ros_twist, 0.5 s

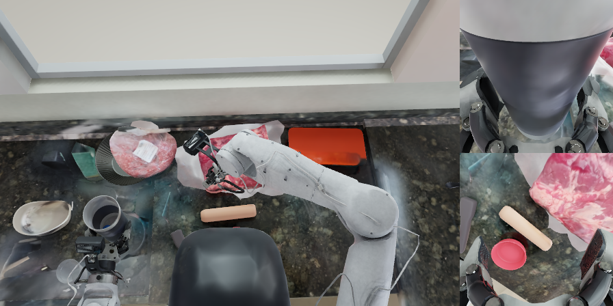R 499 2 206, 23 25 -94, 73 -69 0, 115. L 367 317 167, 100 -2 -4, -2 -100 0, 97. Camera 41 -13 1262, 44 -2 -90, -4 -100 0

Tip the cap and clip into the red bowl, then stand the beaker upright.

right_twist: {linear: {x: 0.001, y: 0.000, z: 0.000}, angular: {x: 0.00, y: 0.00, z: 0.00}}
right_gripper: {position: 0.115}
left_twist: {linear: {x: 0.000, y: -0.001, z: 0.000}, angular: {x: 0.00, y: 0.00, z: 0.00}}
left_gripper: {position: 0.056}
